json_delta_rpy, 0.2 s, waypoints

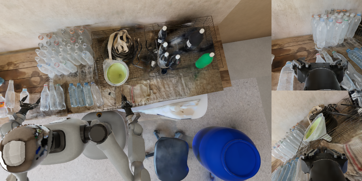R 234 -347 133, 91 22 -34, -3 -80 -61, 9. L 308 342 147, 80 -22 -56, -27 -96 -1, 102. Camera 68 -435 1415, 15 -1 -99, -12 -99 0

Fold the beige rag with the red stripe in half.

{"right": {"position": {"x": 0.2, "y": -43.0, "z": 14.8}, "rotation": {"roll": 8.0, "pitch": -0.7, "yaw": 0.8}, "grip": 0.00}}
